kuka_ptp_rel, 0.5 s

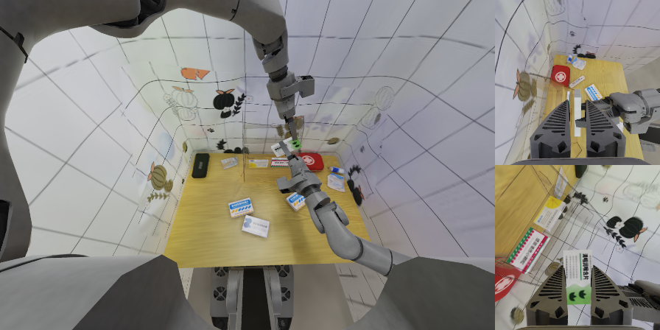R joints -71 -56 -43 -132 -97 -45 19, 498 -142 278, 97 18 -16, 5 50 86, 65. L joints -65 2 121 -70 -87 40 -44, 514 -166 352, -5 -40 -91, -100 -4 7, 39. Base. Head 0 53. Camera 53 25 745, 60 1 -80, 1 -100 0

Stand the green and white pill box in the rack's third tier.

R: GRIP(62.1)
L: PTP_REL {A1 1.84, A2 -1.42, A3 0.00, A4 1.82, A5 -0.09, A6 -0.15, A7 0.53}
L: GRIP(30.5)
